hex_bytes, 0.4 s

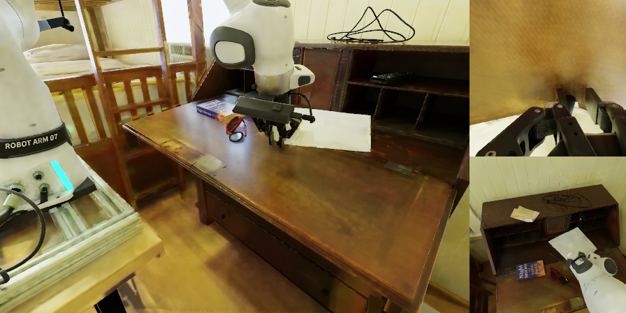R 111 286 595, 12 96 24, -85 -3 53, 28. Camera 299, -1 49 87, 100 3 0

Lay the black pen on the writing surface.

7FE7FE8007F17F87F7FFF
